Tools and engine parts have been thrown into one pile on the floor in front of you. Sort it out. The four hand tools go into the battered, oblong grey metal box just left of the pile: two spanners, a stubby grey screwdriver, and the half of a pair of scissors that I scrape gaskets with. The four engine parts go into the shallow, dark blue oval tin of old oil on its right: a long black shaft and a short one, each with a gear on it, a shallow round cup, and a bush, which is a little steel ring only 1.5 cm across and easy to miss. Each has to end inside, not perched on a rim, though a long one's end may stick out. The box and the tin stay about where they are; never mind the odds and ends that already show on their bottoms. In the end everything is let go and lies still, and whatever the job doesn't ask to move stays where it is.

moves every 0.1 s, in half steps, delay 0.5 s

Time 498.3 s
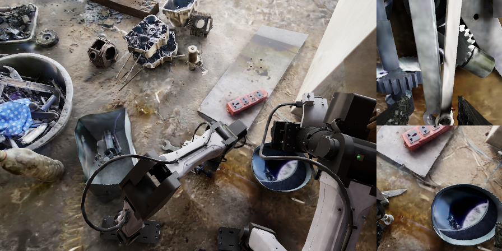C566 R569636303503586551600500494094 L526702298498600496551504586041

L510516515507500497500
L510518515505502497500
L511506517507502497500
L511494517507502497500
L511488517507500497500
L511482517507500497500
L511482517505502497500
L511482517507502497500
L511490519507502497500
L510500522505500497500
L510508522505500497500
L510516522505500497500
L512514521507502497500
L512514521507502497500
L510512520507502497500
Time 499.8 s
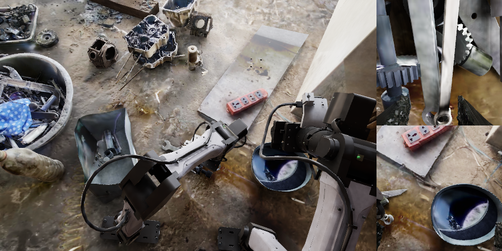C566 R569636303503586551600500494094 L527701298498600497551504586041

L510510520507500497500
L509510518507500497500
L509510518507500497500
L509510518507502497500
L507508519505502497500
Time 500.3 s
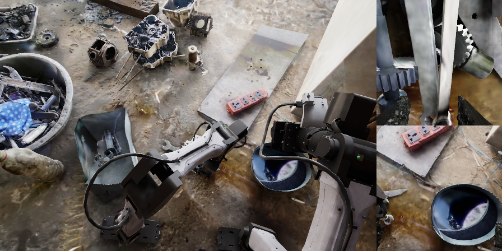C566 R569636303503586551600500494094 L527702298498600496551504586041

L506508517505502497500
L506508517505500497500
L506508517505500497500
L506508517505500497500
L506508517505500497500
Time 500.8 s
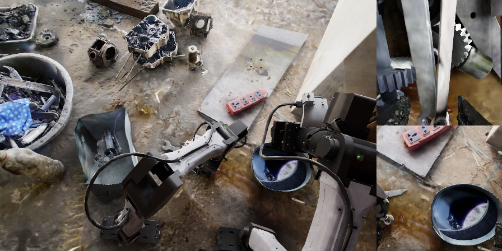C566 R569636303503586551600500494094 L527703299498600497551504586041

L506508517505500497500
L505506515506502499500
L506504513
L503502510
L500500509
L500498509
L500498509
L500498509
L500498509
L500498509
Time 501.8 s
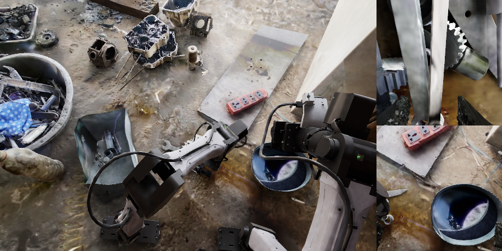C566 R569636303503586551600500494094 L528704300499600498551503586041

L502498508
L503498505
L502498504
L502498504
L502498504
L504498503
L504498503
L503498501
hold
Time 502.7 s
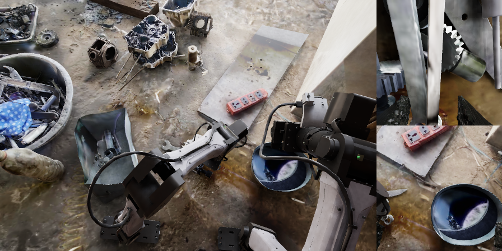C566 R569636303503586551600500494094 L528704300498600499552502585041

L501498502
L501498502
hold
L503498501501500497460
L501498502501500497460
L503498501501500497483
L502496499500500500486
L502498499500500500486
L500496500500500500486
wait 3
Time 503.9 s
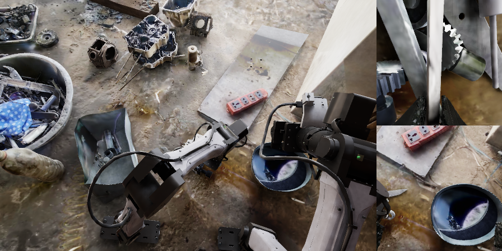C566 R569636303503586551600500494094 L528704300499600499552501585016

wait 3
L500486500
L500474500
L500440500
L500410500
L492382497
L480366490
L456374482497504504490
L436384478499508503490
L404408476500512504490
L386426480503516505490
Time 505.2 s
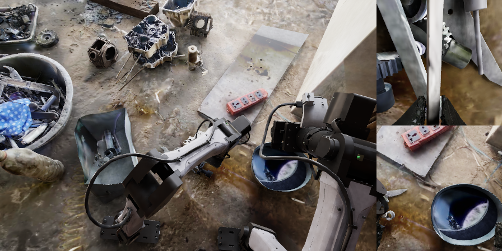C566 R569636303503586551600500494094 L531696303500600501552500585016

L354454479503522507490
L336474477504528509490
L325484478504532509490
L328484485510536506490
L334484487511542504490
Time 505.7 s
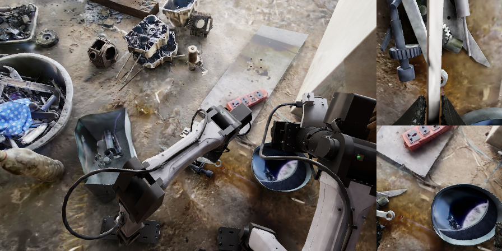C566 R569636303503586551600500494094 L522678302500600502556498583016

L337486490512544506490
L342488494513546505490
L342492494514548506490
L346494494514550506490
L351492499515552508490
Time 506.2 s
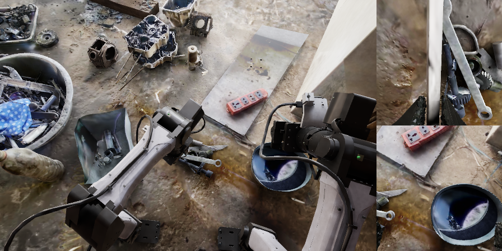C566 R569636303503586551600500494094 L487676298496600502566501575016

L370492503515550508490
L385494507514550506490
L415502508513544505490
L433512513515538504490
L461526517514532502490
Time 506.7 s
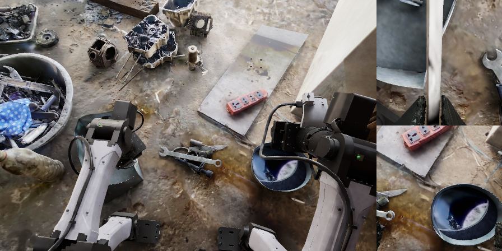C566 R569636303503586551600500494094 L452675294494600506577501563016

L476536520513524500490
L492532524514516497490
L497522526514510497490
L499510525515506499490
L501504524514502497490
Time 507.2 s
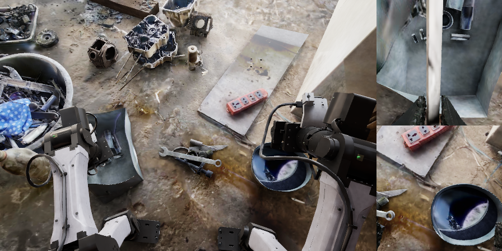C566 R569636303503586551600500494094 L432678291491599508588504548016

L502500521514500497490
L501498520513500498490
L502498517512500497490
L502498517512500497490
L503498516512500497490
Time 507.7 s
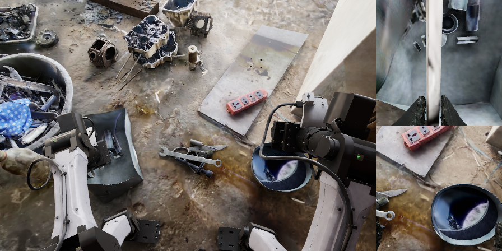C566 R569636303503586551600500494094 L431682292491599509591504542016

L503498516512500497490
L503498516512500497490
L503498516512500497490
L503498516512500497490
L503498516512500497490
L503498514510500497490
L501496511508500498490
L499496507
L499496503
L499496503
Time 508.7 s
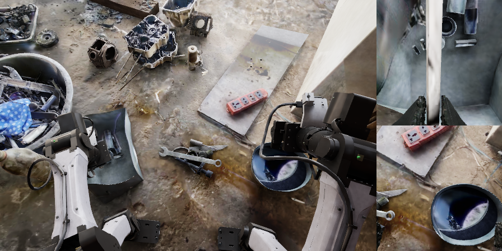C566 R569636303503586551600500494094 L431683293492599511591503542016

L501496502
L501496502
L501496502
L501496502
L501496502
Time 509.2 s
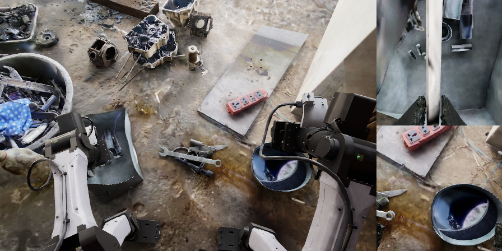C566 R569636303503586551600500494094 L431683294493599513591501542016

L500496500
L500496500
L500496500
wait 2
L500508500
L500518500
L500546500
L497568504
L496580506
L493582512
L491570518
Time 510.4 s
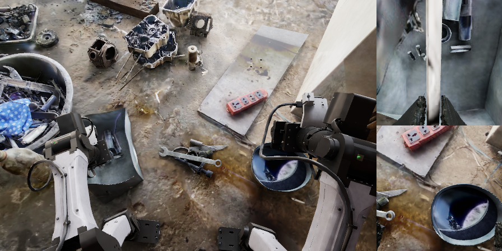C566 R569636303503586551600500494094 L431684294493599514591501542016

L489564519
L489548519
L490540516
L493528512
L494522510
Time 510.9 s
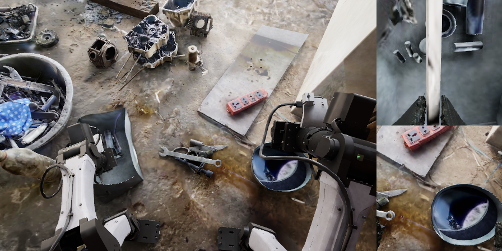C566 R569636303503586551600500494094 L433699291494599512591500542016

L496516506
L496514502
L497512499496500500514
L499512498496500500513
L498510496496500500511
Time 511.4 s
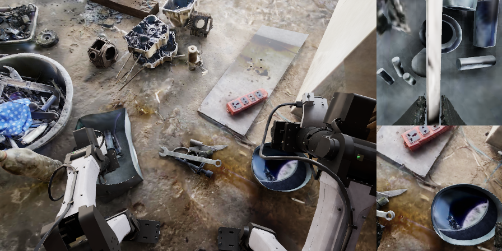C566 R569636303503586551600500494094 L432705293493599515591500542016

L500512496
L500512496495500498500
L499512494493500499500
L499500494493500499500
L501490493493500499500
